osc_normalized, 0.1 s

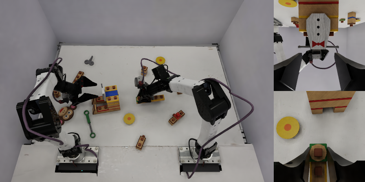R 288 -3 68, -14 84 -52, 99 14 -4, 32. L 276 227 180, 12 -70 -71, 98 17 -1, 68. Camera -167 21 965, 49 -1 -87, 0 -100 1

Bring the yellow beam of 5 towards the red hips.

[-0.041, 0.008, -0.020, 0.004, 0.001, 0.012, 1.00, 0.000, 0.000, 0.000, 0.000, 0.000, 0.000, -0.47]
